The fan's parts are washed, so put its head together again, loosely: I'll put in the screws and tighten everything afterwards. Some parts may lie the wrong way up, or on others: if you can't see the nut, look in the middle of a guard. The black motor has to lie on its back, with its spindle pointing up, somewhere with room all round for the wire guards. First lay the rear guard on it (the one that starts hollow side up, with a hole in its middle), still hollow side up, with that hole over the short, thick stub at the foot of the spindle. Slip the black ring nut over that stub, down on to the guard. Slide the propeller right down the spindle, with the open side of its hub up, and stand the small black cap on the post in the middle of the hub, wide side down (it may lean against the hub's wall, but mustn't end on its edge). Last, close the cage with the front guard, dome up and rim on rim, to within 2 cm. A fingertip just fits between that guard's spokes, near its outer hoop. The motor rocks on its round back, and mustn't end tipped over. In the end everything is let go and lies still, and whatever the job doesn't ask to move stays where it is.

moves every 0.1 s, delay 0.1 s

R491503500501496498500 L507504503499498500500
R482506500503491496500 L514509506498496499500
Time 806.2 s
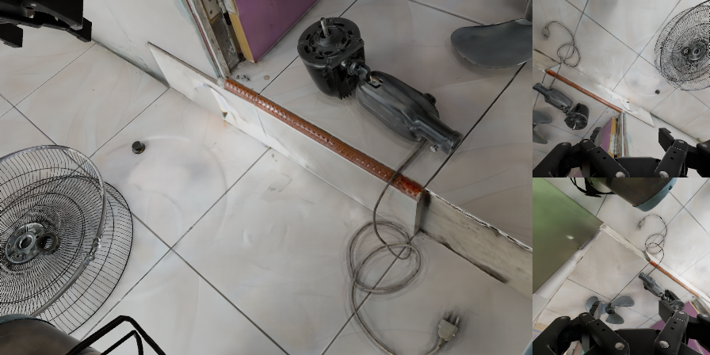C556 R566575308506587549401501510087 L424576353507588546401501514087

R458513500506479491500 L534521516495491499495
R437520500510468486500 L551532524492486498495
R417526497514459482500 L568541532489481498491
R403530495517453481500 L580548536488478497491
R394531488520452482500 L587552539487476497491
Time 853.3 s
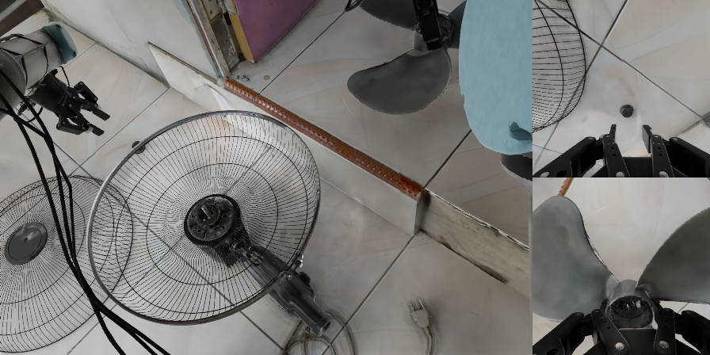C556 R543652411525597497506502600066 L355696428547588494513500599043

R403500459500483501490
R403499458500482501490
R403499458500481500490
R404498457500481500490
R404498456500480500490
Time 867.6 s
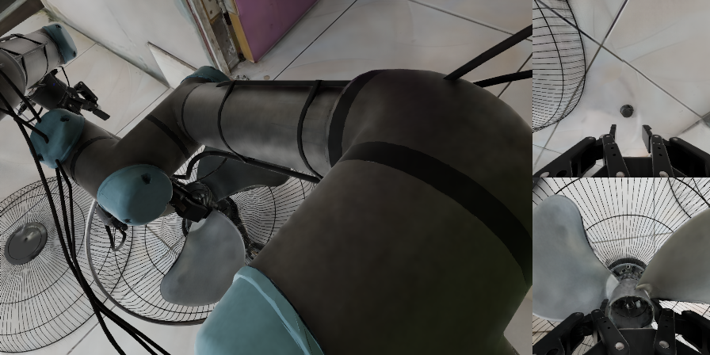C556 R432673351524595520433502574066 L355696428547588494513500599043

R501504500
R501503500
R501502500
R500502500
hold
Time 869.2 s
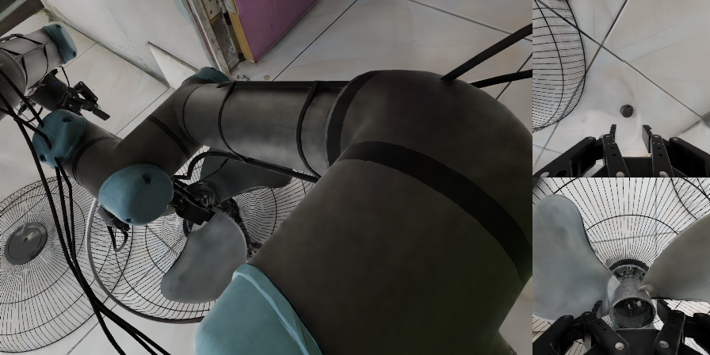C556 R433674351525595519433503574083 L355696428547588494513500599043

R526456497504501503500
R539455484506502505500
R554457467509503508500
R564460454511503511500
R571461445513504512500 L505507499501500505500
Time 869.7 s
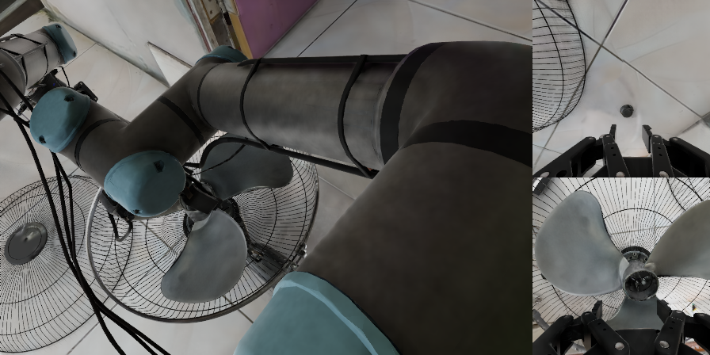C556 R441662349522595523434497575083 L355696428547588494513500599043

R576463440514504513500 L509514499502500510500
R578463438515504514500 L517524498503500518500
R579464437515505514500 L522531498504500524500
R579464436515505514500 L525537498505499528500
R579464436515505514500 L527540497506499530500
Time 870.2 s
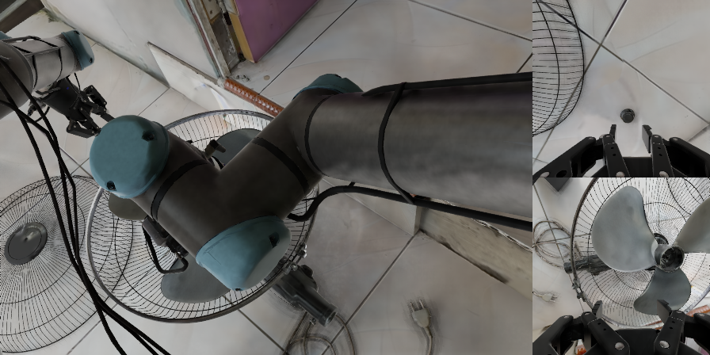C556 R464650333509593535439478576083 L358702427535593495513500599043

R579465436515505514500 L523541498505499525500
R579465436515505513500 L520541498504500520500
R578465437514504513500 L514537499503500513500
R577466437514504513500 L509533499502500508500
R570469443513504512500 L505526499501500504500
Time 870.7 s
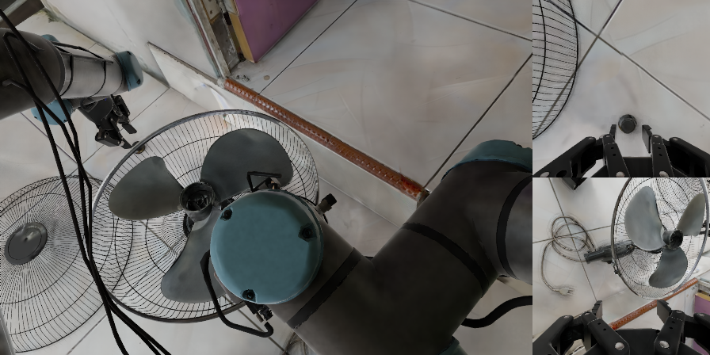C556 R488639315498588548448458574083 L364714427512599499513500599043

R563473449512504511500 L503517499
R549480460509503509500 L502510499
R537486470507502507500 L501506499
R524492481505501504500 L501504499
R514496488503500502500 L500503499
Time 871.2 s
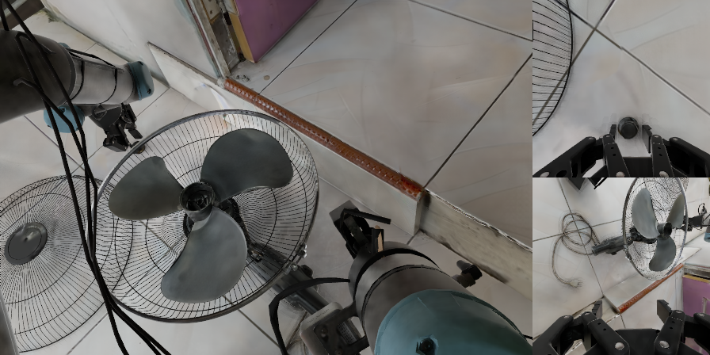C556 R506631302491581557456445571083 L365719427509600499513499599043

R508498493
R504499496
R502500498
hold
hold
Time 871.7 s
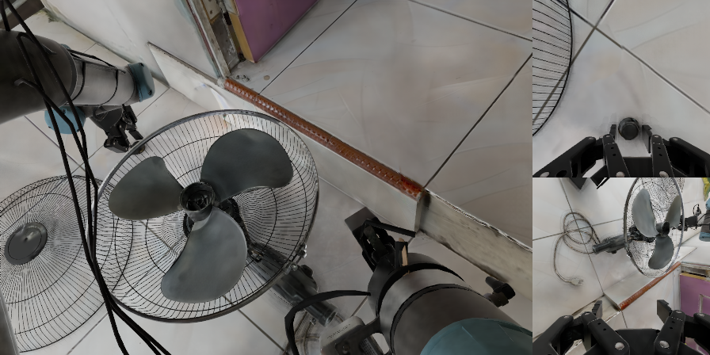C556 R509630300489580559456443570083 L366719427509600499513500599043

hold
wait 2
L500498501500500500460
L500498501500500500460
L500498501500500500460
L500498501
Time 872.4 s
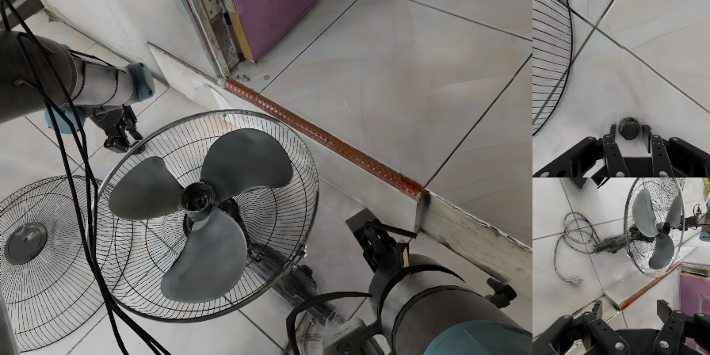C556 R509630300489580559456443570083 L366719427509600499513500599036

L501489498500500500471
L502480494500500500473
L506461486500500500473
L510446478500501500473
L519431471
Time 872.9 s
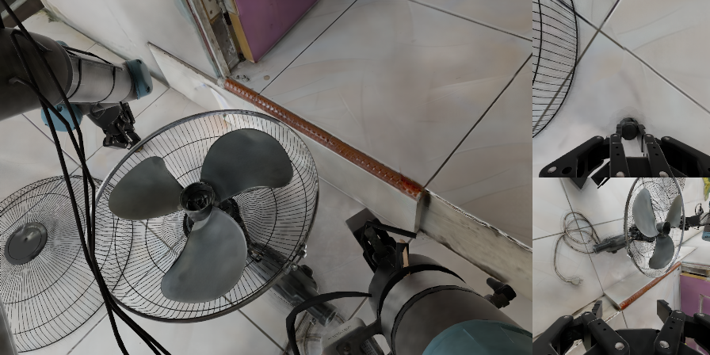C556 R509630300489580559456443570083 L366715425509600499513500599027

L526420465500503500490
L533413460500504500490
L538409457500505500490
L541407456500505500490
L542407455500506500490
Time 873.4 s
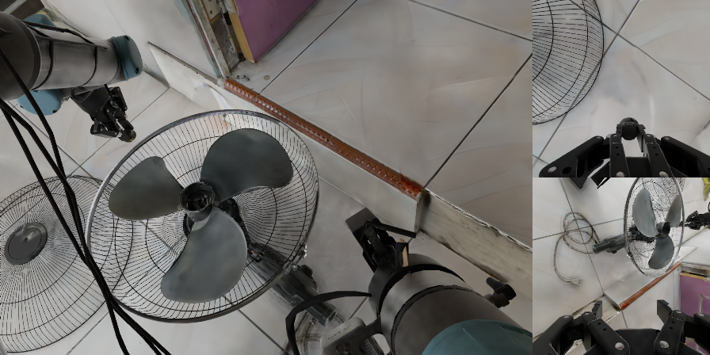C556 R509630300489580559456443570083 L374691416509600498516500599027

L543407454500506500490
L543408453500506500490
L545414451500507500490
L546420448500508500490
L549430444500509500490
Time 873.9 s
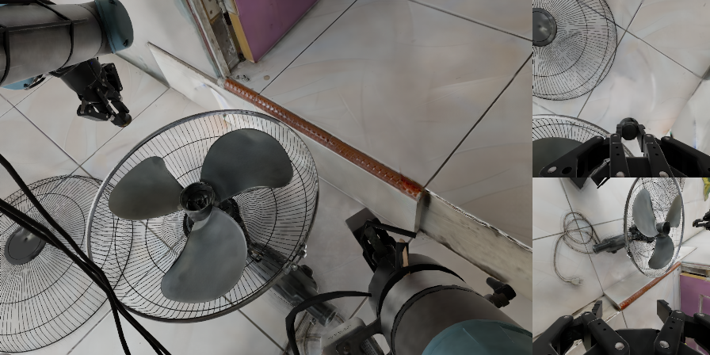C556 R509630300489580559456443570083 L388664403509600498522500598027

L552439440500510500490
L556451435500512500490
L558461431500513500490
L562473426500515500490
L564483422500516500490
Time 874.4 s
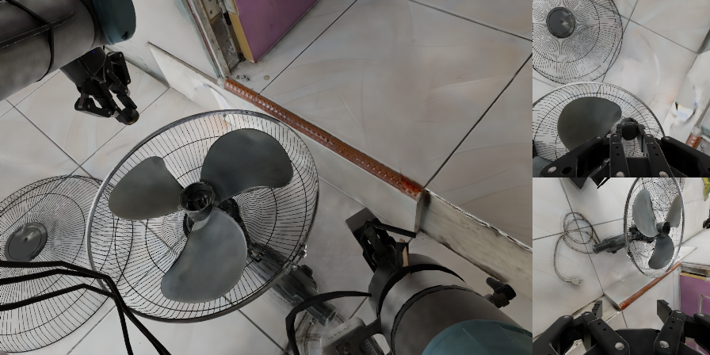C556 R509630300489580559456443570083 L404646386509600497532500595027

L567493418500517500490
L568499416500518500490
L568505416500518500490
L567508416500518500490
L558517427500516500490
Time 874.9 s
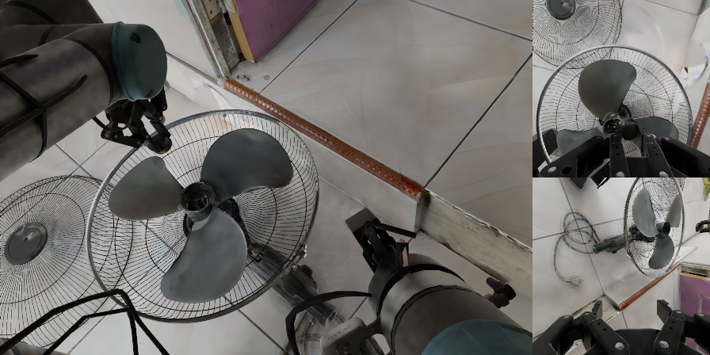C556 R509630300489580559456443570083 L426643363508600495549500587027

L549525438501514500490
L534537457501510500490
L522546472501506500490
L512544484500503500490
L506539491
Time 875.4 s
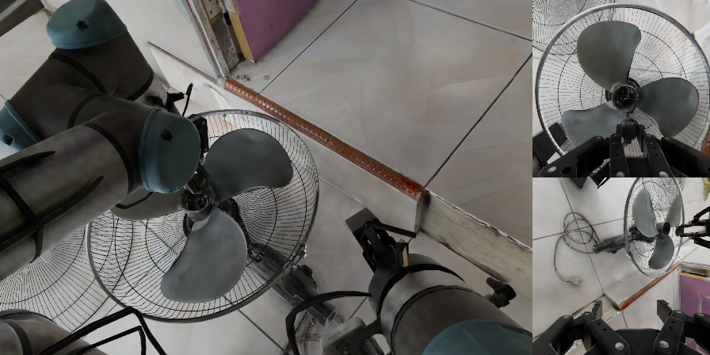C556 R509630300489580559456443570083 L440651347507600495560500580027

L502528495
L501518497
L500510498
L500505499
L500503499
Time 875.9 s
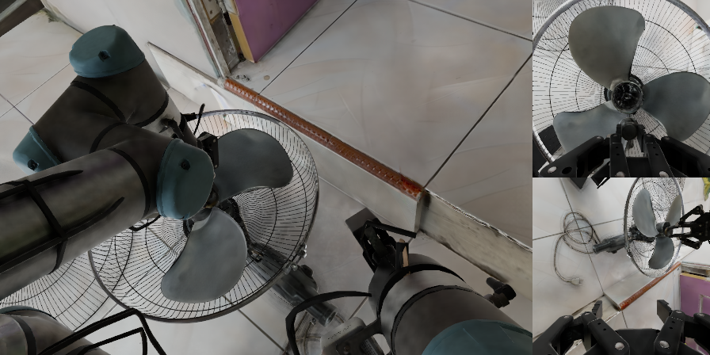C556 R509630300489580559456443570083 L441659345507600495560500580027

hold
hold
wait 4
L495502505
L490504509
L482508515
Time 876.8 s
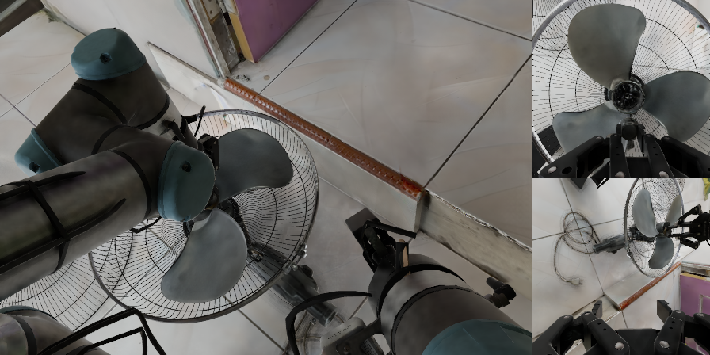C556 R509630300489580559456443570083 L441660345507600494560500580027

L477510520
L475514521
L476516520
L482520515
L488523511
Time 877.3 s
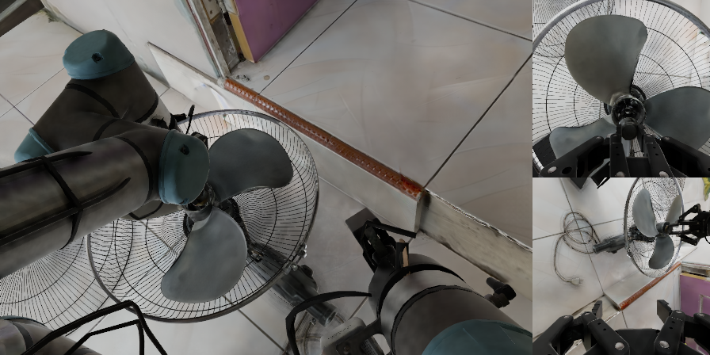C556 R509630300489580559456443570083 L435664350507600494560500580027

L493521507
L496520503
L497514501
L498509501
L498505501
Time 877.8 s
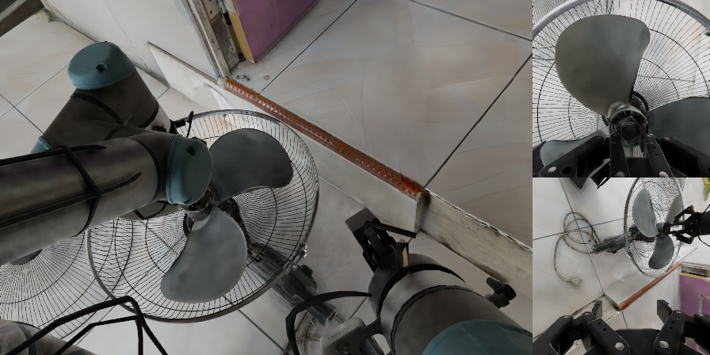C556 R509630300489580559456443570083 L432669352507600494560500580027

L499502501
hold
hold
hold
L499500500500500500514
hold
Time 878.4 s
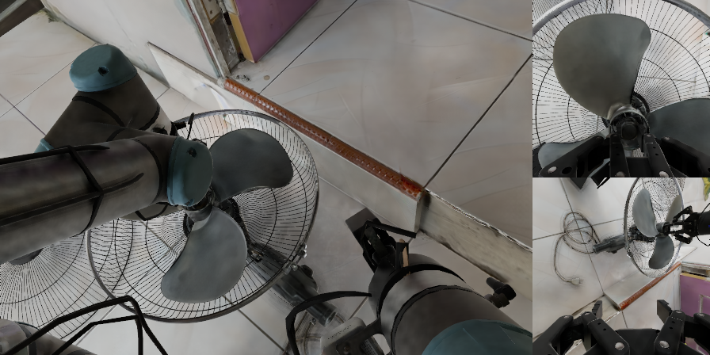C556 R509630300489580559456443570083 L432670352507600494560500580027

hold
hold
L500494500500500500496
L500489499
L500479499
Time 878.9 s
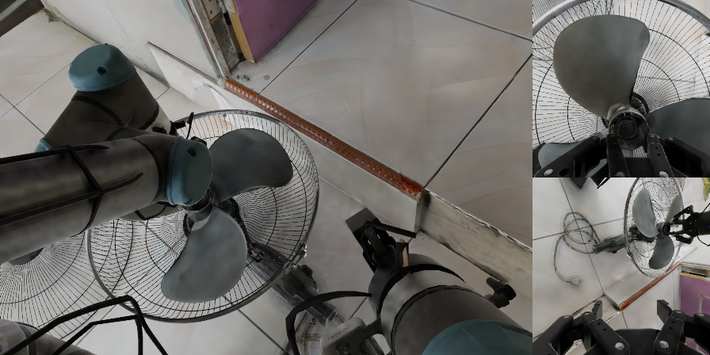C556 R509630300489580559456443570083 L432670352507600495560500580037

L500470499500500500492
L501455500
L500445500
L500447500
L500453500
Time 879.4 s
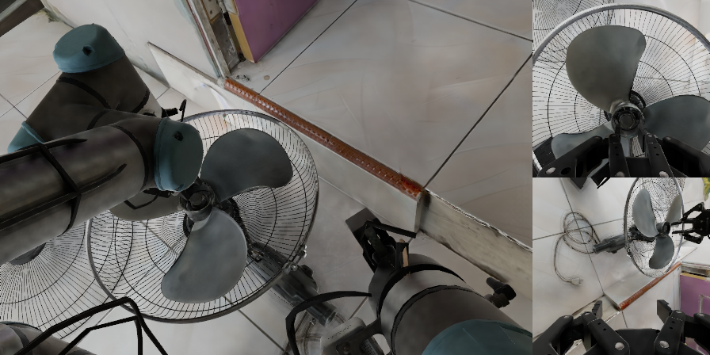C556 R509630300489580559456443570083 L432660352507600494560500580030

L500467500
L500479500
L500488500
L501494500
L501497500
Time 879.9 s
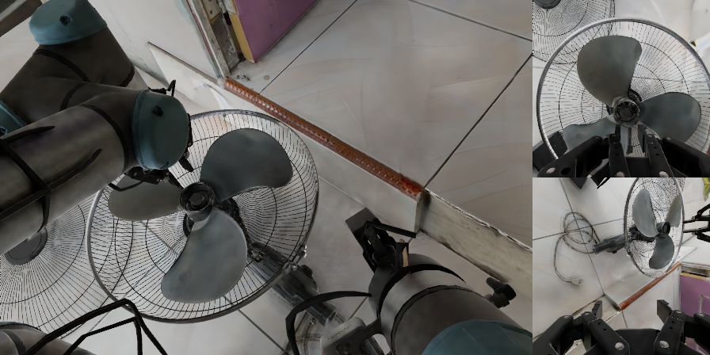C556 R509630300489580559456443570083 L432651352507600495560500580030

hold
hold
hold
L500502500
L500502500
L500502500
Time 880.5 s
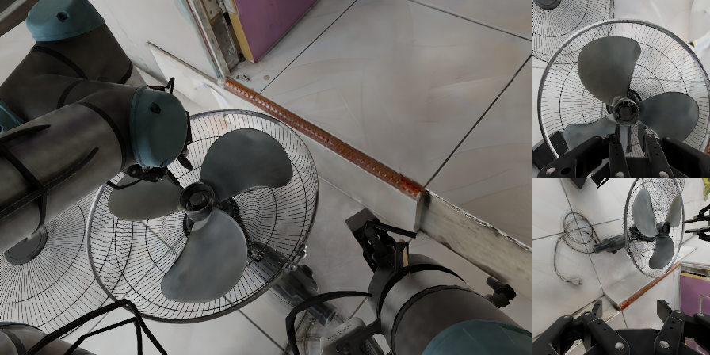C556 R509630300489580559456443570083 L432650352507600495560500580030

L500502499
hold
hold
hold
hold
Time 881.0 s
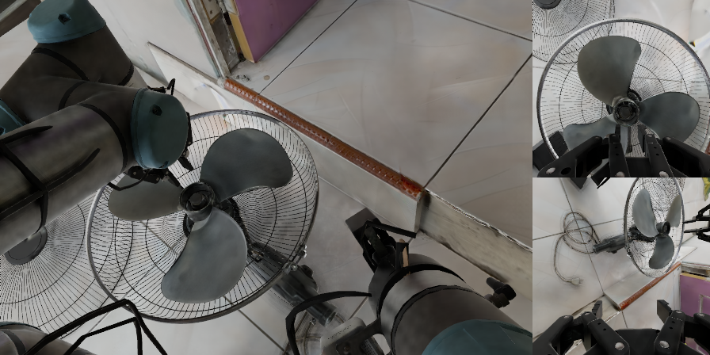C556 R509630300489580559456443570083 L432650352507600495560500580030

hold
L496500503500506500500
L493501506500511499500
L482504514499527498500
L472506522498540496500
L460509531497557495500
L452511537496569494500
L446512541495577493500
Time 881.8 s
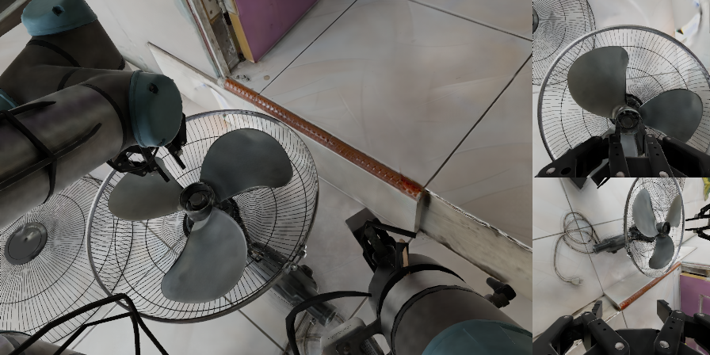C556 R509630300489580559456443570083 L426652356508599491582499558030

L442513544495582492500
L439515545494586491495
L436517547494590490495
L433519548493594487494
L431522548493597485490
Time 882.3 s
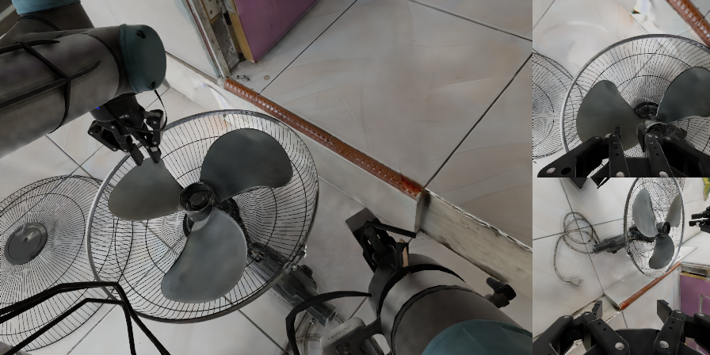C556 R509630300489580559456443570083 L412655366505598482599494490028

L429525548492599483500
L427527549491602480500
L426531548490604477500
L424534548489606474500
L423537547487608471500
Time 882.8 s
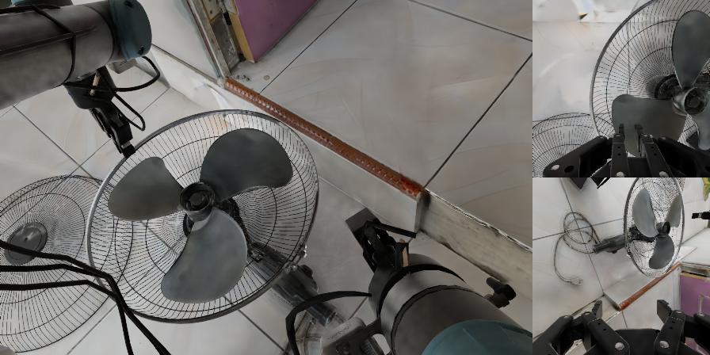C556 R509630300489580559456443570083 L396660376500597475563480425020

L421541547486610468500
L419544546483611466500
L418547545481613464500
L416549545479615462500
L415551545478617461500
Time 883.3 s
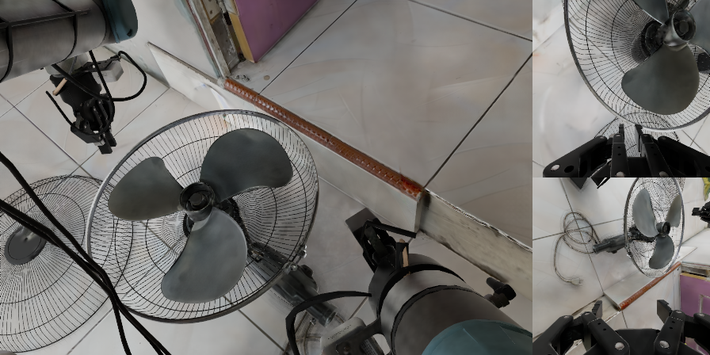C556 R509630300489580559456443570083 L381668386497594467490467406020

L414553545476619460500
L412555545475620459500
L411556545474622459500
L410557546473623458500
L414560539475615461500
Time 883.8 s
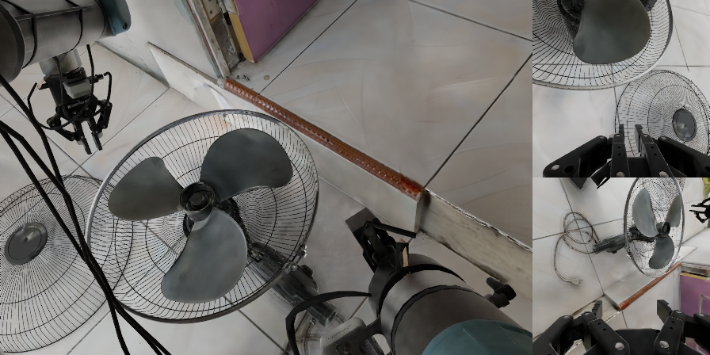C556 R509630300489580559456443570083 L365677394491591459421468448020

L418562533476606464500
L430561522480588470500
L441558513483570477500
L454547507487552483500
L468534503491535489500
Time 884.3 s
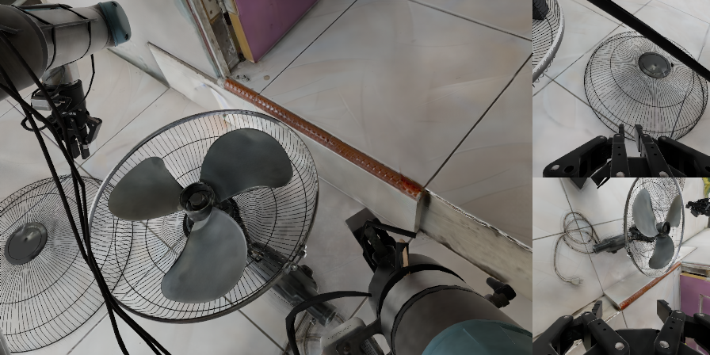C556 R509630300489580559456443570083 L348690400481588456403491523020

L481520501495519494500
L490510501498510497500
L494505501499504498500
L497502501
L498501500
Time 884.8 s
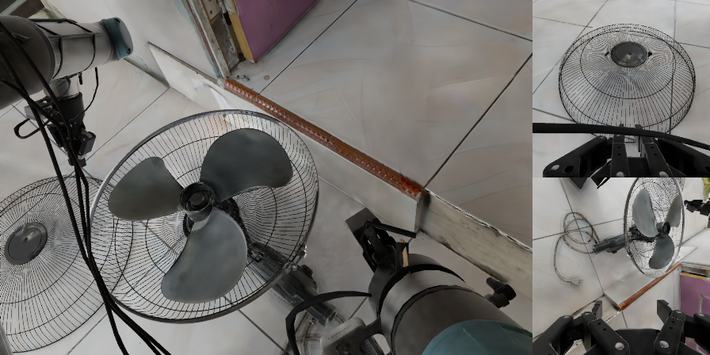C556 R509630300489580559456443570083 L342697400478587456411500545020

hold
hold
hold
hold
hold
L500507495499501501489
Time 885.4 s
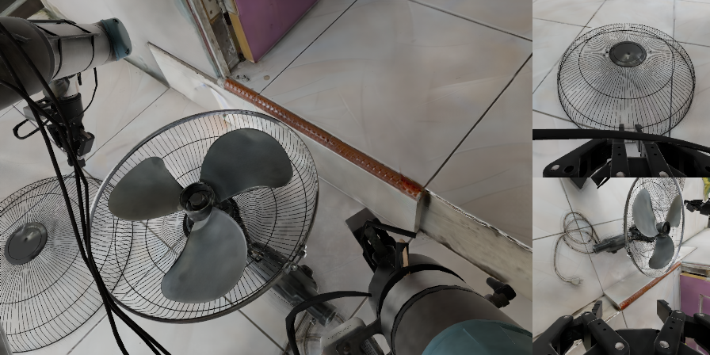C556 R509630300489580559456443570083 L341697400478587455411501546020

L500515491498503501489
L499521488498504501489
L499525486498505501490
L498526487498504501500
L496526487499503500500
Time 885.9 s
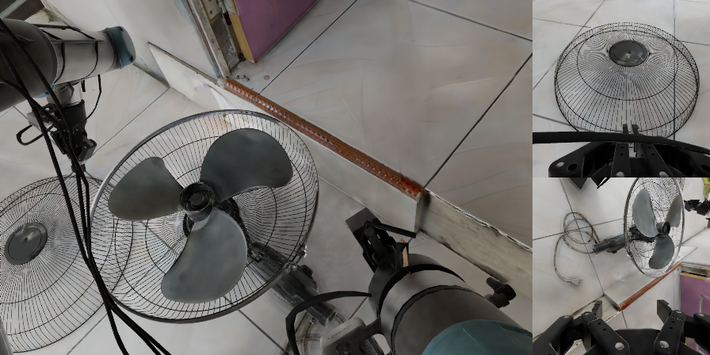C556 R509630300489580559456443570083 L341701398476586455412501547008

L496524488
L495522489
L494520489
L494519490
L494517491
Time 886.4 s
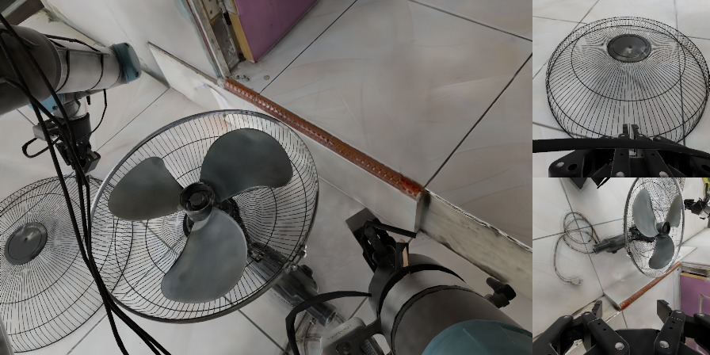C556 R509630300489580559456443570083 L340708394476586455413501549008

L495515492
L495516491
L495517489
L500500500500500500500
hold
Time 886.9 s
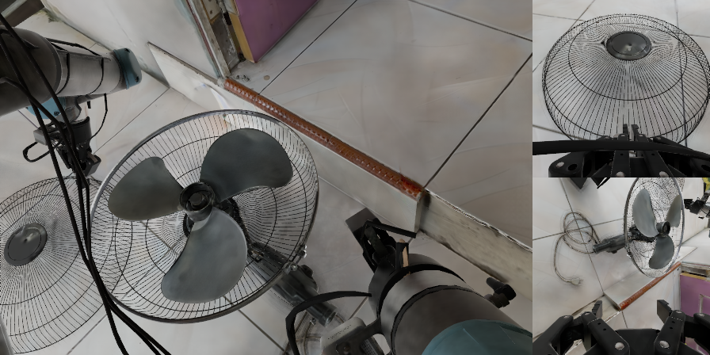C556 R509630300489580559456443570083 L340710394475586456413500549008

L502494500
L503490500
L504486500
L504486501
L503488502
